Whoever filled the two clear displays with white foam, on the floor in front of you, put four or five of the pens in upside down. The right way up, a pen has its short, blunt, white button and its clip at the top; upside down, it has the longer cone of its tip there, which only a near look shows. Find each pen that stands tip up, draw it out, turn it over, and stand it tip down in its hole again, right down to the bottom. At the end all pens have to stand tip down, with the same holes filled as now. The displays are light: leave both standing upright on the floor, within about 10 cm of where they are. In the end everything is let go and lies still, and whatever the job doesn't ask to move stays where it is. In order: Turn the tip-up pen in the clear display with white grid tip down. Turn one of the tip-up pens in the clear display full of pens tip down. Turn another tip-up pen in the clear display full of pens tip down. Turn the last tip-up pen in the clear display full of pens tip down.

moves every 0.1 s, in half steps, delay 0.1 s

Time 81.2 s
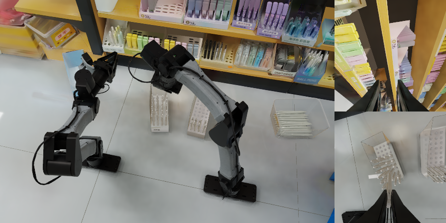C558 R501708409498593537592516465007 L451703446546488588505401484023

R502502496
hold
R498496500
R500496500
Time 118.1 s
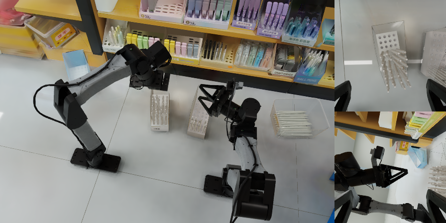C558 R530706403419493558506598519097 L487718419515593534598492480097

L502496500
hold
hold
hold
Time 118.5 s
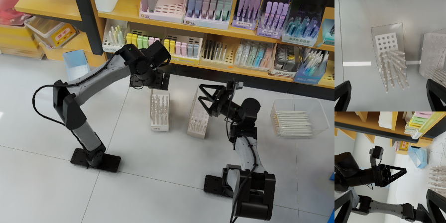C558 R530706403419493558506598519097 L488717419516592535597490480097

hold
hold
hold
hold
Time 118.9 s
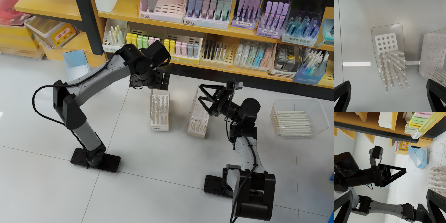C558 R530706403419493558506598519097 L488717419516592535597490480097

hold
hold
hold
hold
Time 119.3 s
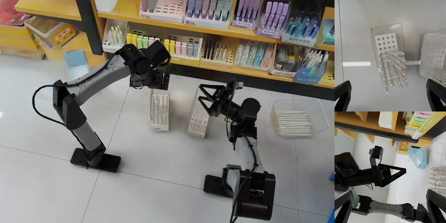C558 R530706403419493558506598519097 L488717419516592535597490480097

hold
hold
hold
hold
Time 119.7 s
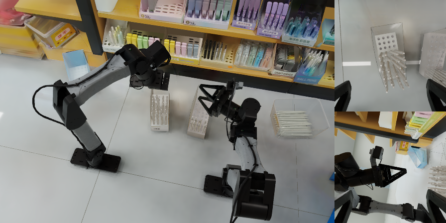C558 R530706403419493558506598519097 L488718419516592534597490480097

done
